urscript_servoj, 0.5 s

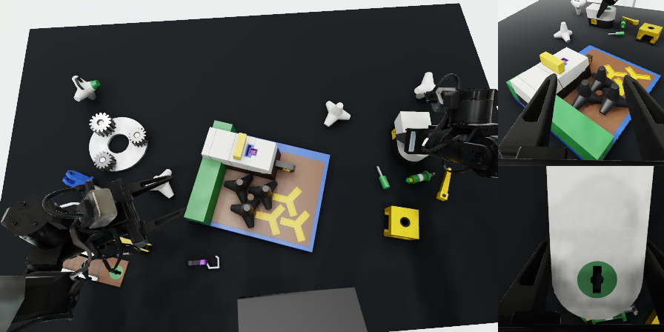R joints -2 100 -75 7 -2 4, 471 -348 50, 50 -5 -87, -9 -100 1, 64. L joints -5 90 -26 -76 -63 16, 346 162 178, 37 -92 -10, -93 -37 -3, 53. Camera 230 41 677, 30 -2 -95, -7 -100 0
servoj([-0.0359, 1.7410, -1.3033, 0.1261, -0.0275, 0.0675]) # right
rq_move(81) # right
servoj([-0.0904, 1.5757, -0.4485, -1.3226, -1.1058, 0.2858]) # left
rq_move(112) # left

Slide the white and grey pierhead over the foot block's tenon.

servoj([-0.0349, 1.7189, -1.3264, 0.1662, -0.0304, 0.0653]) # right
rq_move(194) # right
rq_move(110) # left
